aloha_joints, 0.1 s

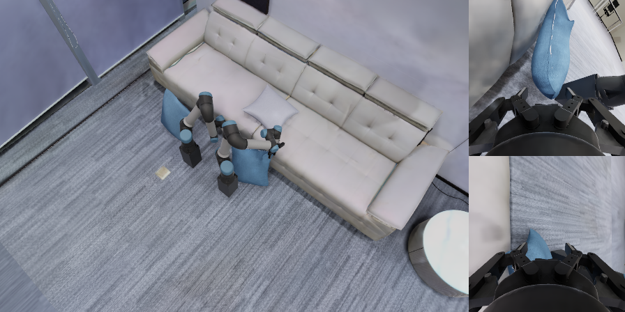R joints -212 -78 112 -104 -119 60, 378 -466 429, -50 -25 -83, -86 2 51, 85. L joints -223 -58 143 -204 -128 1, 307 -63 316, -14 -71 -69, -77 -36 53, 85. Camera -813 -1030 2933, 35 30 -89, 64 -76 0
[-3.893, -1.014, 2.504, -3.567, -2.238, 0.024, 1.00, -3.697, -1.366, 1.948, -1.810, -2.071, 1.052, 1.00]

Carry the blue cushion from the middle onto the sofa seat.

[-3.919, -0.967, 2.493, -3.619, -2.225, -0.005, 1.00, -3.697, -1.366, 1.948, -1.810, -2.071, 1.052, 1.00]
